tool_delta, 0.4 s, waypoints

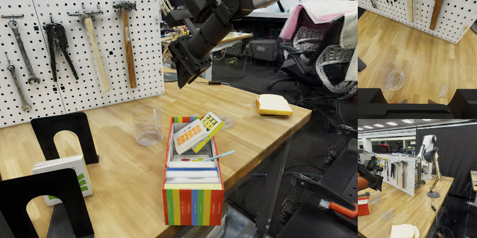R 14 218 610, -57 70 42, 59 0 81, 40. Camera 383, -1 48 88, 100 3 0

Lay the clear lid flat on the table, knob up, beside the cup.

R471563465493501509500
